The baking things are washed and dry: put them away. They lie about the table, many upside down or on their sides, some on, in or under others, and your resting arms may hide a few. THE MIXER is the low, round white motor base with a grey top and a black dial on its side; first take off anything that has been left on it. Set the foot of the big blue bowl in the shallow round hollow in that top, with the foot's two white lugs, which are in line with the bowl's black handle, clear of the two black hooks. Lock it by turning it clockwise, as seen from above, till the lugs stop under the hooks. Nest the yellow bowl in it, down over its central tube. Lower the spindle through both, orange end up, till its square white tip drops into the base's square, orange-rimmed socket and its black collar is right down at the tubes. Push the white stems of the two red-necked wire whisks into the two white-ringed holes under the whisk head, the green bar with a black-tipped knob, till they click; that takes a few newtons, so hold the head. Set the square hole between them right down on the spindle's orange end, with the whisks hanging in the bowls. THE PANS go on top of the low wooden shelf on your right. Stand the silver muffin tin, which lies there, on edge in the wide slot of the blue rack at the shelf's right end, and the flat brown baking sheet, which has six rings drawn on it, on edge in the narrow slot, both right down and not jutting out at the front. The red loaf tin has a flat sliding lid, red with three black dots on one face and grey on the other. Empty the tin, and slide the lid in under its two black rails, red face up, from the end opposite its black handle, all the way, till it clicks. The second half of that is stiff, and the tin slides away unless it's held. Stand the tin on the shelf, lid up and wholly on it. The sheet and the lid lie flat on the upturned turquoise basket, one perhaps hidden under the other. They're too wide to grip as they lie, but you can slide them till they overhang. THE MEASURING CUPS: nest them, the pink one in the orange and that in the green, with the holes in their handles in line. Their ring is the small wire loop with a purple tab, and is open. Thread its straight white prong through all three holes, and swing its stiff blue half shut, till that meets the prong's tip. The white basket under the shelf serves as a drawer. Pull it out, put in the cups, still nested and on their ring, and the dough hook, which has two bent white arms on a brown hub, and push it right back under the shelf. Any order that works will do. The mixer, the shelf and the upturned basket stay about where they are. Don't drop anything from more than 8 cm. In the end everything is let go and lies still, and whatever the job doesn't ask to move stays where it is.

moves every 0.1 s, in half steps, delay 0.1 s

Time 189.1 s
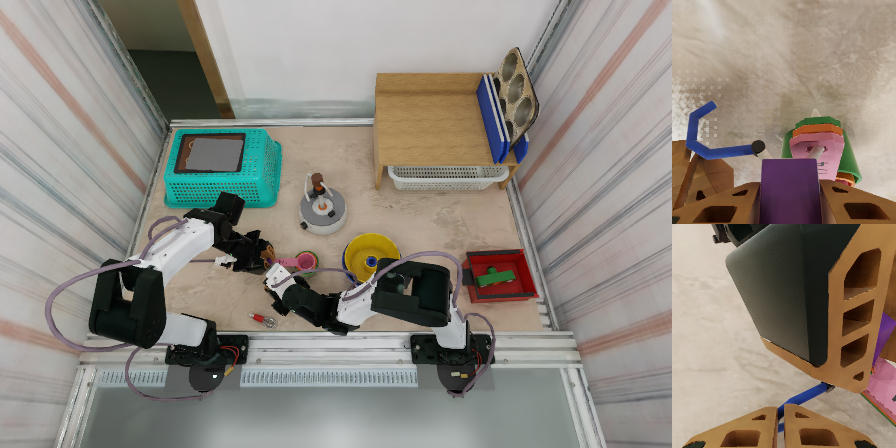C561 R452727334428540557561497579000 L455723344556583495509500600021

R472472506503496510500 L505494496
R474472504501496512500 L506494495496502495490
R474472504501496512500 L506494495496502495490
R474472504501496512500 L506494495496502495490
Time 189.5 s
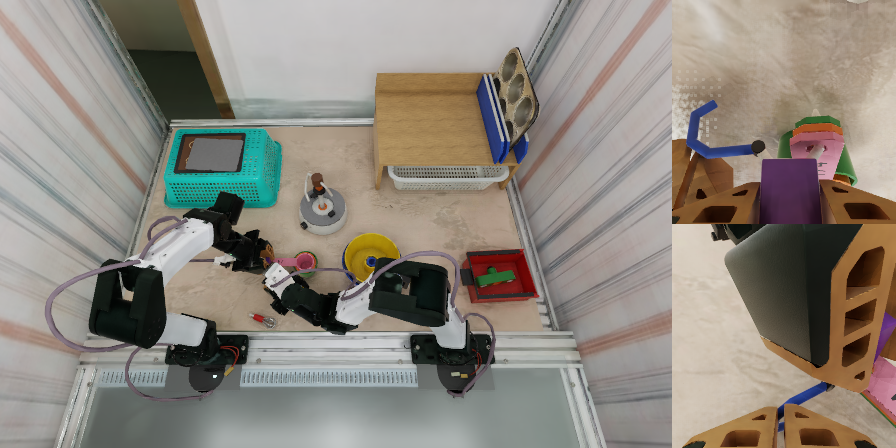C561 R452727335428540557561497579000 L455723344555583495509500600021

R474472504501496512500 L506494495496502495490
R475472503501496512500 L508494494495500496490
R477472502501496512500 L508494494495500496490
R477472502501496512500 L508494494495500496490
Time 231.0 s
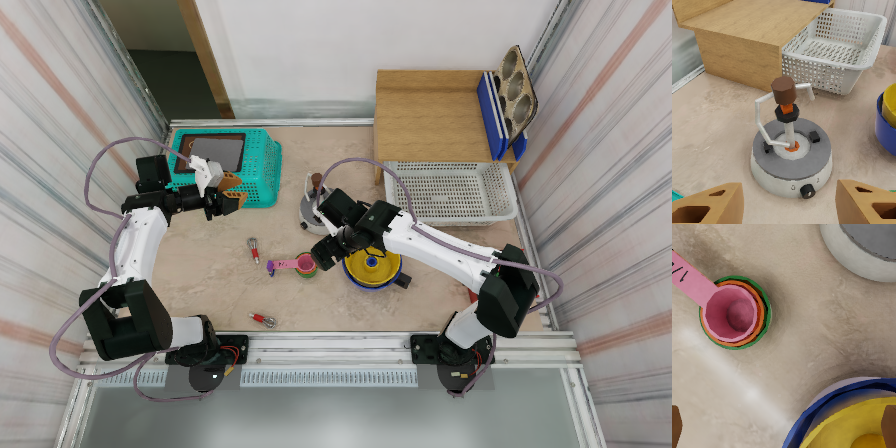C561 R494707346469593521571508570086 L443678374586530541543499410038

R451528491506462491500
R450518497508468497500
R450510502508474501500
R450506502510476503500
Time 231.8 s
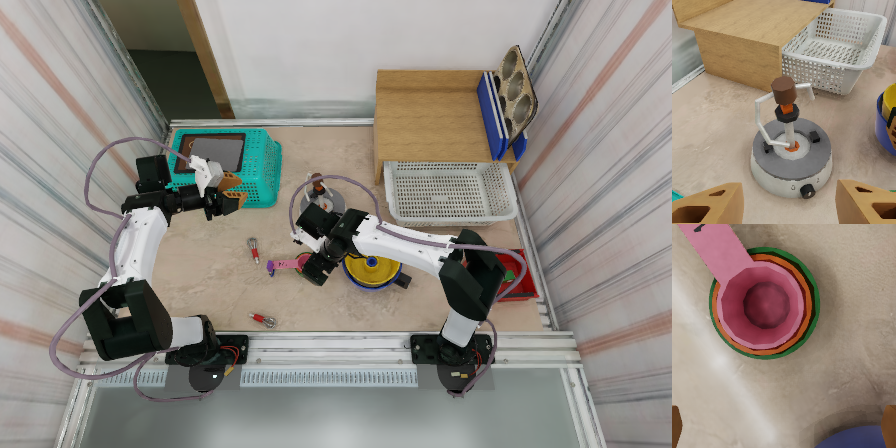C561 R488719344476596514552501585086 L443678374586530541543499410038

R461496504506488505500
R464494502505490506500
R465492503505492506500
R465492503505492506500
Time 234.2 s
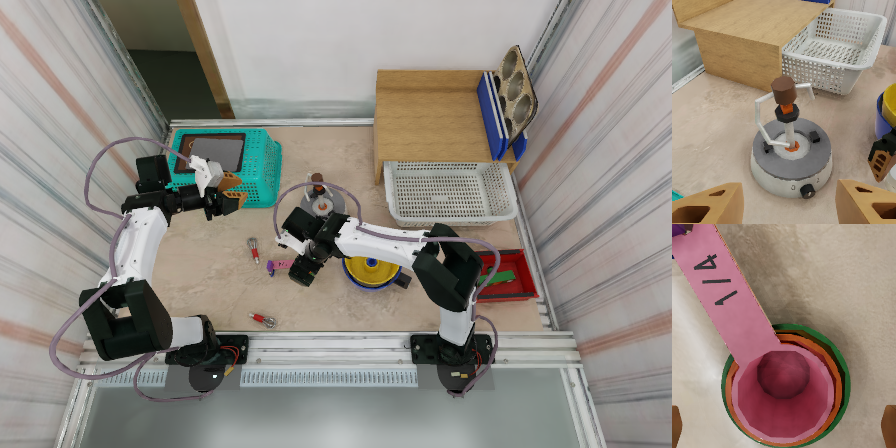C561 R478725346471594515545499589086 L443678374586530541543499410038

R498530507502504499500
R502534506
R505538504499504496500
R507534502499504496500
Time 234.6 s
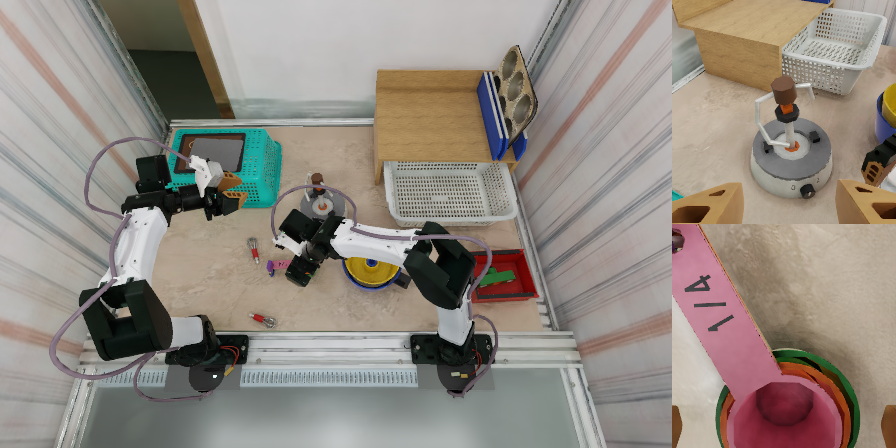C561 R475728348470594516545499589086 L443678374586530541543499410038

R508530501499504496500
R513532498498504494500
R515532497497504492500
R516534495497504492500
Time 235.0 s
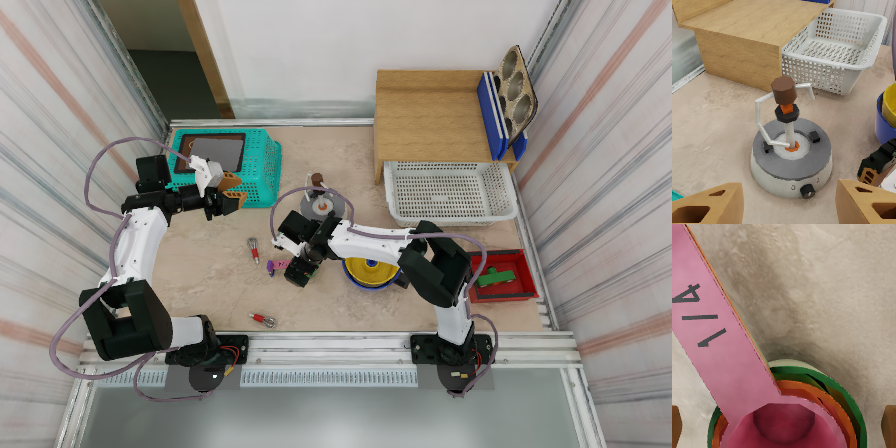C561 R474730348470594516545499589086 L443678374586530541543499410038

R518532494497504492500
R516524495498504494500
R519520496498504494500
R519520496498504494495
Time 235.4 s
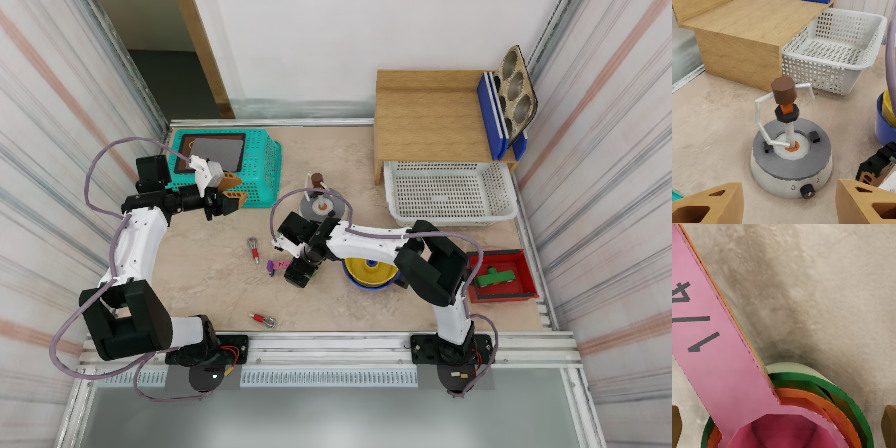C561 R474732348470594515545500589086 L443678374586530541543499410038

R519520496498504494495
R519520496498504494492
R516516495498504494492
R510510500499504496492
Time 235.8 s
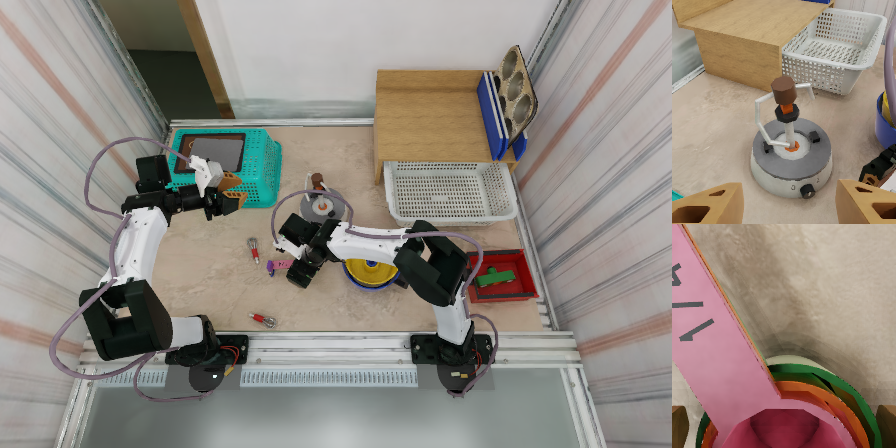C561 R476734347472595514546500589076 L443678374586530541543499410038

R506506501500502497492
R506504501500502497492
R504502502502500499492
R503502500502500499492
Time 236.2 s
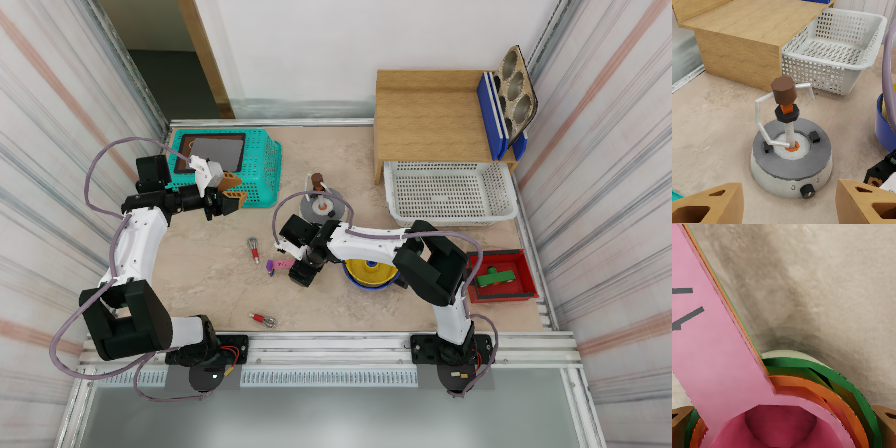C561 R476734347473595514546500589067 L443678374586530541543499410038

R503502500502500499495
R503502500502500499495
R503502500502500499506
hold
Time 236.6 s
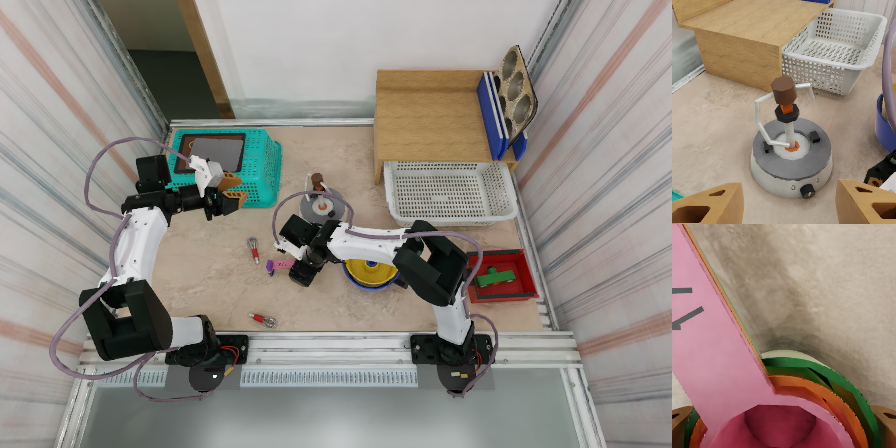C561 R476734347473595515546500589066 L443678374586530541543499410038

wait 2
R503482500
R503462500
R503436500
R501410502
R497376502
R491350504503500508500
R502338503503500508500
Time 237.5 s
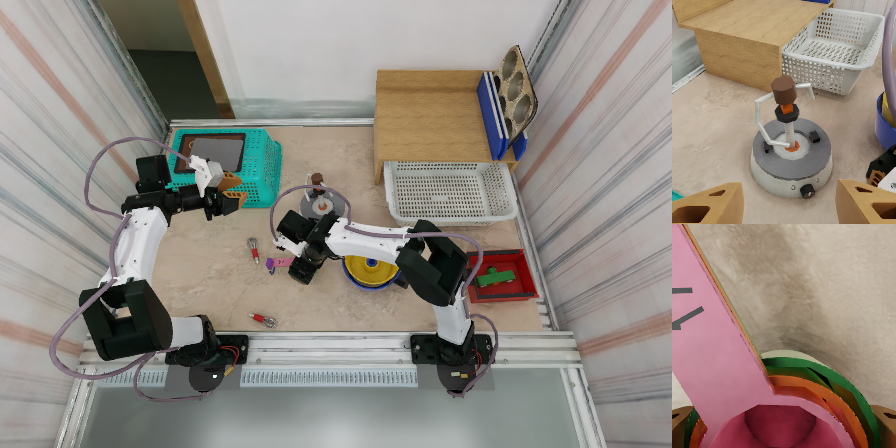C561 R477729347476596514547499588066 L443678374586530541543499410038

R516334501503500508500
R551354509501502504500
R580374518500504503500
R600406528500506503500
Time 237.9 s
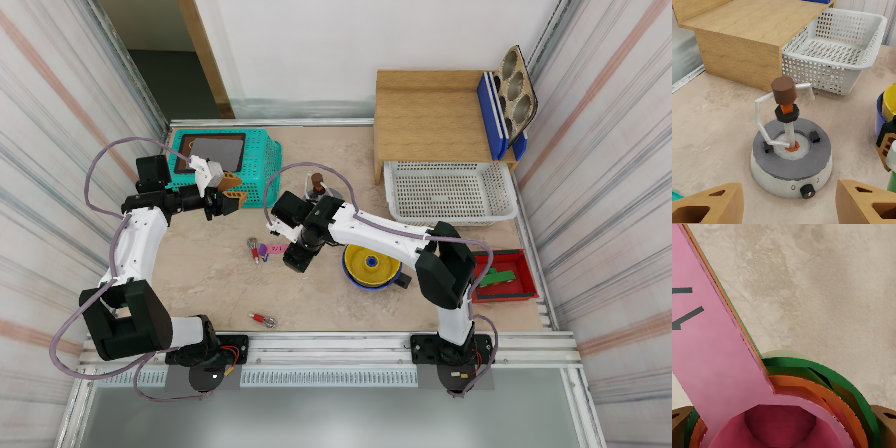C561 R477711349475595515548499588066 L443678374586530541543499410038

R601426530500504503500
R582442517502500506500
R580460508499498506500
R581466510499496506500
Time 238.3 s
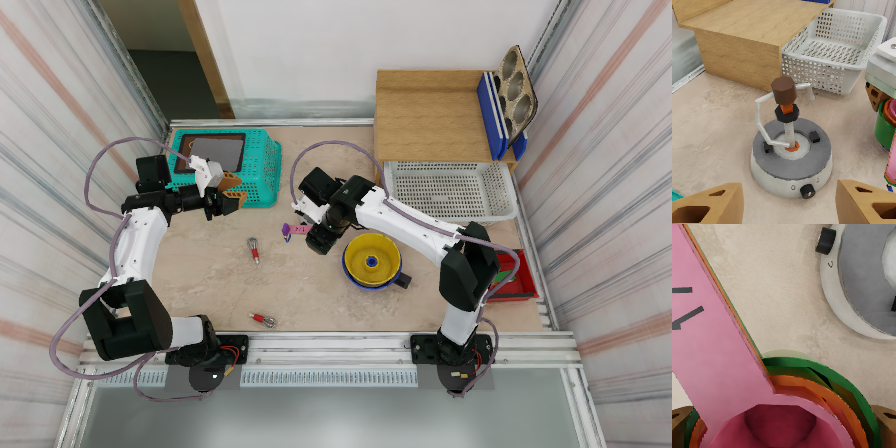C561 R492705357477596518554497584066 L443678374586530541543499410038

R574464513498498507500
R575460514500498507500
R574460513501496509500
R570462508501496509500
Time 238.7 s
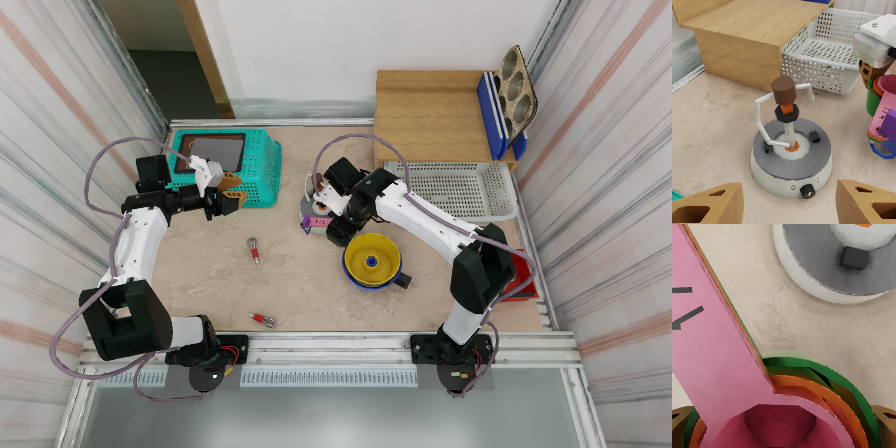C561 R505705362479596518558497582066 L443678374586530541543499410038

R573462511501496509500
R571462512501496509500
R566464509500494510500
R569464509501496509500
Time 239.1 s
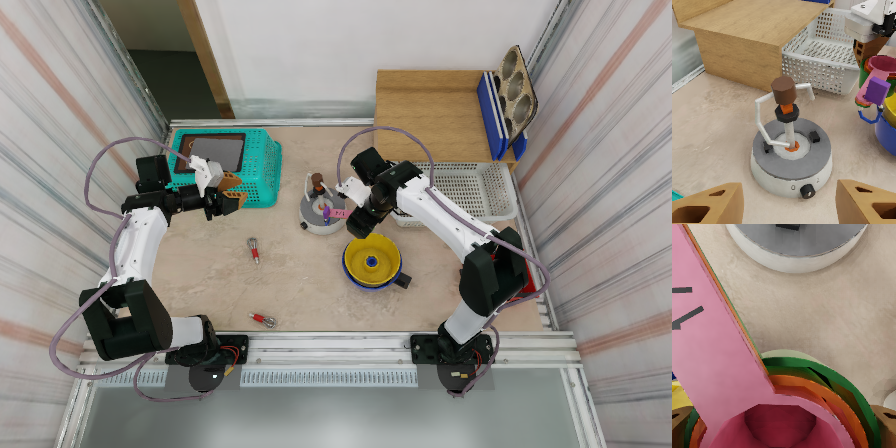C561 R519705368480596519562497579066 L443678374586530541543499410038

R570464508501494509500
R565464504501494509500
R568464508501494509500
R568464508501494509500
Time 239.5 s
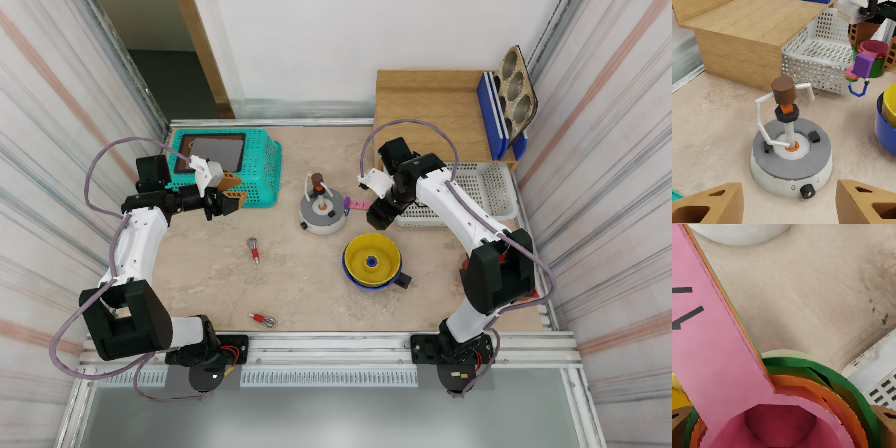C561 R531704373480596519564498577066 L443678374586530541543499410038

R561464505501494509500
R561464510503496510500
R561462512503494510500
R556462516504494509500
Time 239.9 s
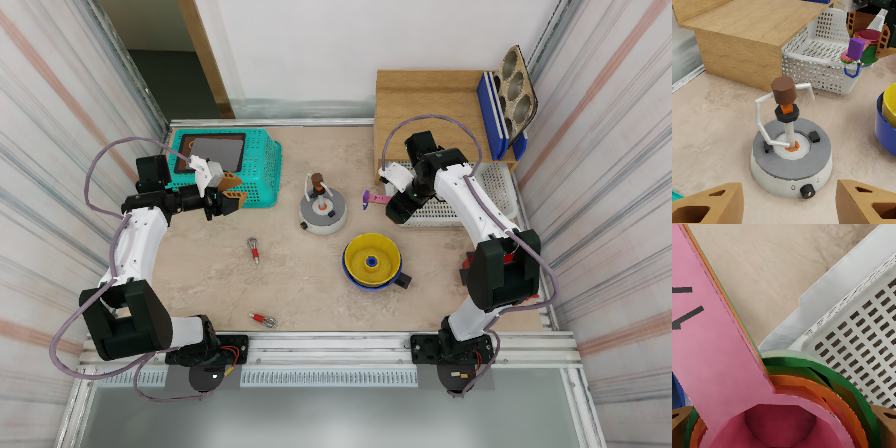C561 R542704377481596520567498574066 L443678374586530541543499410038

R557462520504494509500
R556466526504494509500
R552470524501496509500
R558470525501496509500
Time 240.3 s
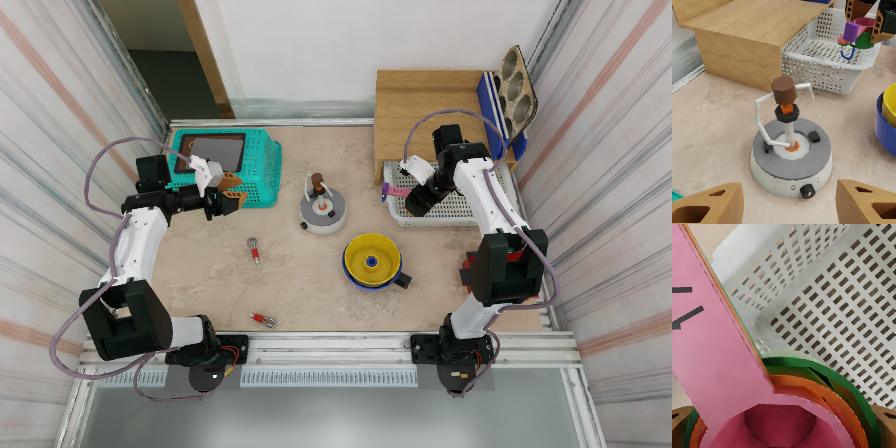C561 R556703382482596521570497572066 L443678374586530541543499410038

R558468525501496509500
R554468523503496510500
R557470523503496510500
R557470523503496510500
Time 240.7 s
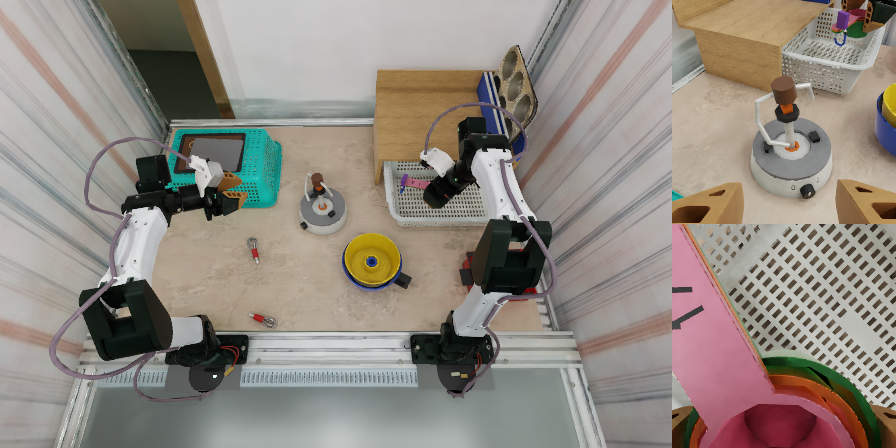C561 R566703386482596522572497569066 L443678374586530541543499410038

R551470522503496510500
R555470521503496510500
R551470519501496509500
R545470517503496510500
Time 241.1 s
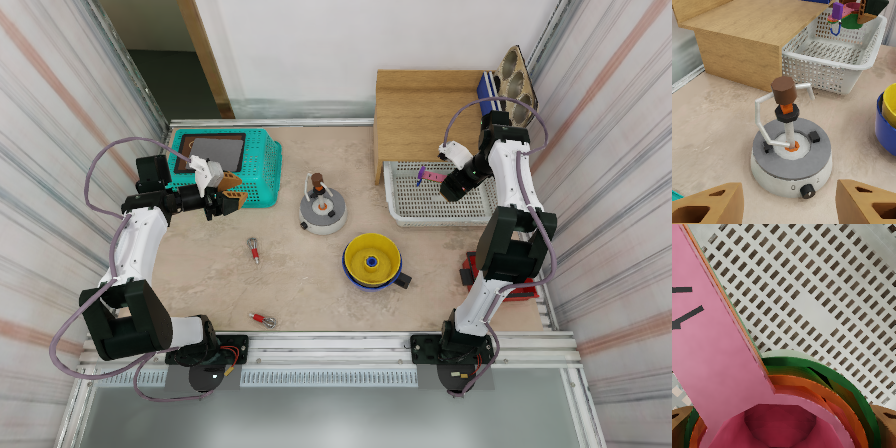C561 R578703392483596523574497567066 L443678374586530541543499410038

R537472513503496510500
R526472508501494512500
R520472507503494510500
R514472505503494510500
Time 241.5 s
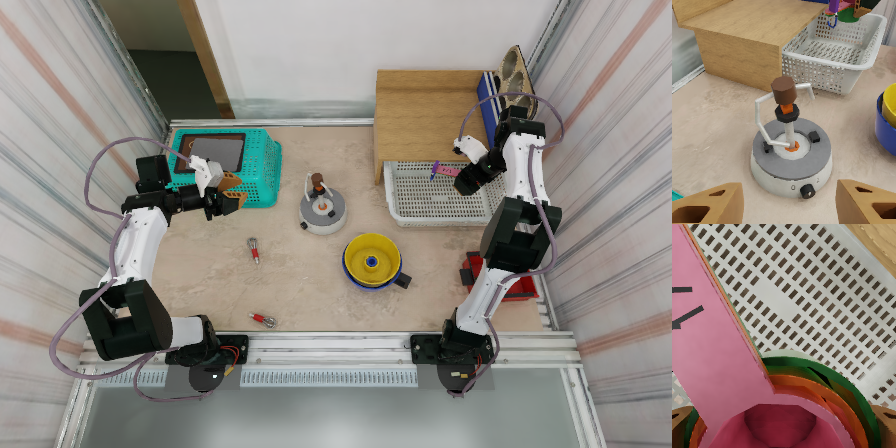C561 R587703396483596523575497566066 L443678374586530541543499410038

R500472497503494510500
R499472498503496510500
R499472498503496510500
R504472502503496510500
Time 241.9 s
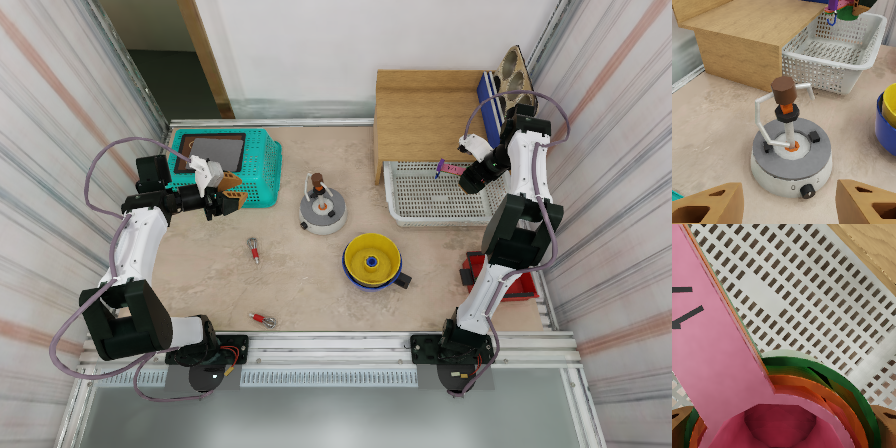C561 R590703397483596523575497566066 L443678374586530541543499410038

R506472501503496510500
R502474499503496510500
R498474497503496510500
R496474498503496510500
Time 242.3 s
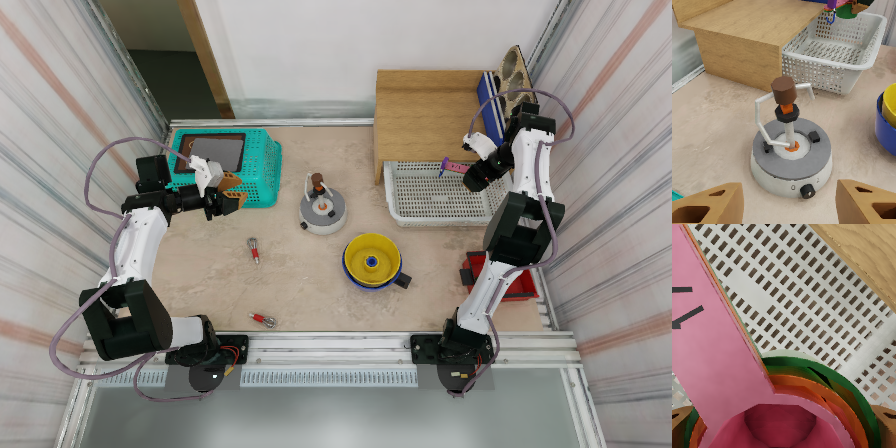C561 R593703398484596523576497565066 L443678374586530541543499410038

R493472498503496510500
R492472496503496510500
R489472495503496510500
R488472494503496510500
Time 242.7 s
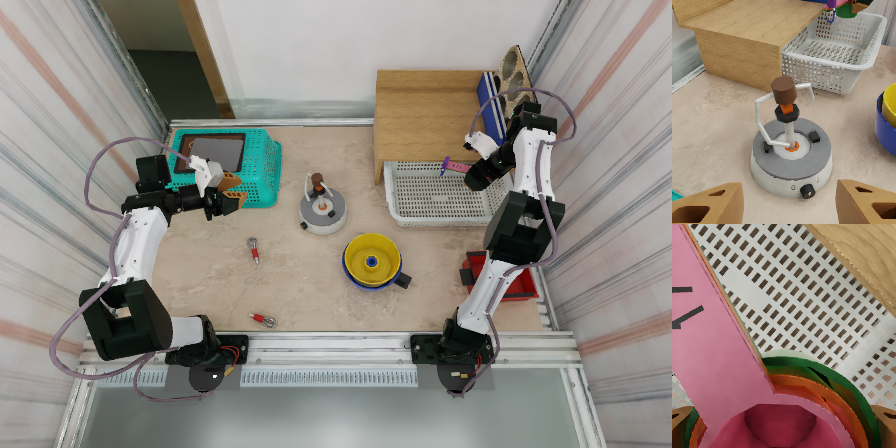C561 R594703398484596523576497565066 L443678374586530541543499410038

R489474495503496510500
R488474494503496510500
R489478495501496509500
R491488494500496507500
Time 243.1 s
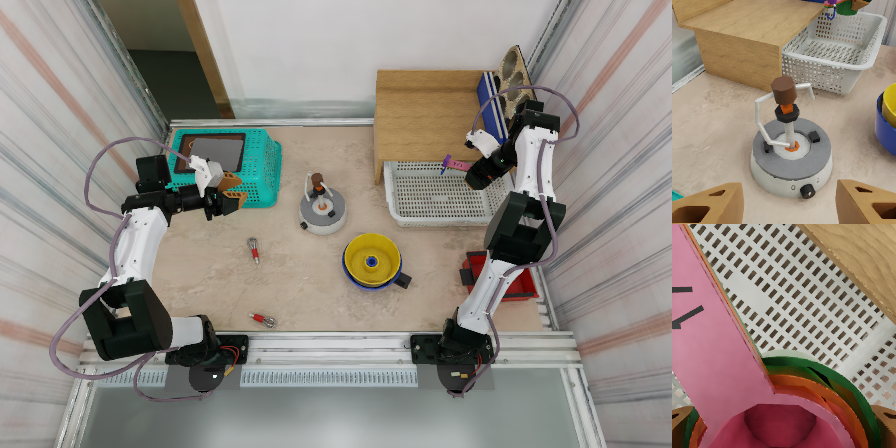C561 R593700398482595524576498566066 L443678374586530541543499410038

R492494496
R496500498
hold
hold
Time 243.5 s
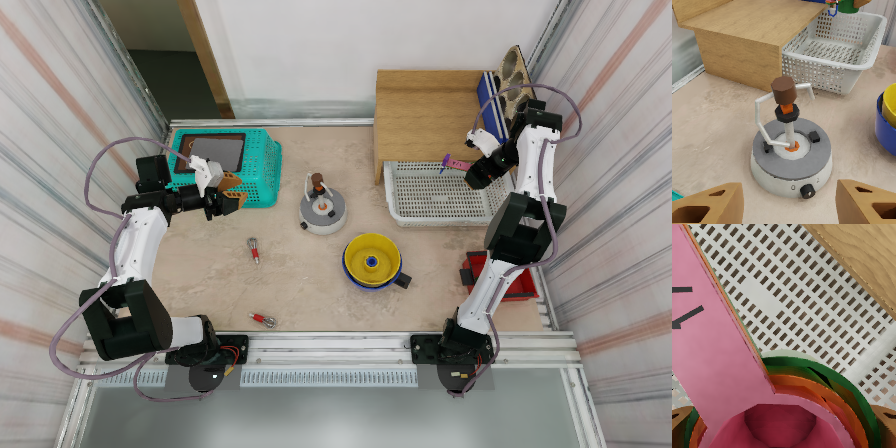C561 R592699397478595523574501567066 L443678374586530541543499410038

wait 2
R507518517508500497500
R514536532515500494500
R513560528514500495500
R511568525512502493500
R510562520514502495500
